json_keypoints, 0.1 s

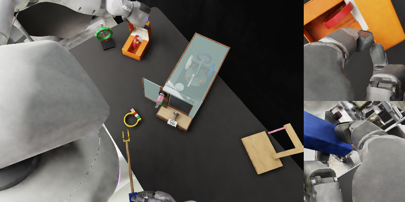R 112 -191 132, -73 68 -6, -5 3 100, 13, tips -45 -81 192, -43 -102 191, -23 -75 100, -5 -78 94, 15 -85 83. L 575 360 174, 35 47 -81, 69 -72 -12, 4, tips -36 90 189, -36 101 189, -17 76 102, 2 79 96, 21 80 84. Camera 180 -208 948, 24 29 -93, 77 -64 0
{"right": {"points": [198.7, -272.7, 139.2, 112.4, -191.0, 115.7, 110.7, -190.0, 148.6], "thumb": [-45.3, -81.3, 191.6], "index": [-42.5, -101.7, 191.3], "middle": [-23.2, -74.9, 99.7], "ring": [-4.6, -78.3, 94.3], "little": [15.1, -85.0, 83.3]}, "left": {"points": [532.9, 304.3, 271.1, 583.2, 351.4, 172.1, 566.4, 369.0, 175.0], "thumb": [-35.9, 90.2, 189.2], "index": [-36.3, 101.1, 188.6], "middle": [-16.9, 76.4, 102.2], "ring": [1.9, 78.6, 95.7], "little": [21.4, 80.3, 84.3]}}

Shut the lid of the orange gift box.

{"right": {"points": [198.8, -272.6, 139.0, 112.0, -190.8, 122.2, 111.0, -190.2, 142.1], "thumb": [-45.2, -81.2, 191.6], "index": [-42.3, -101.2, 191.0], "ring": [-4.6, -78.2, 94.3]}, "left": {"points": [575.1, 305.2, 266.5, 625.0, 367.5, 176.3, 611.6, 381.6, 180.9], "thumb": [-34.3, 92.8, 187.1], "index": [-35.4, 97.7, 186.3]}}
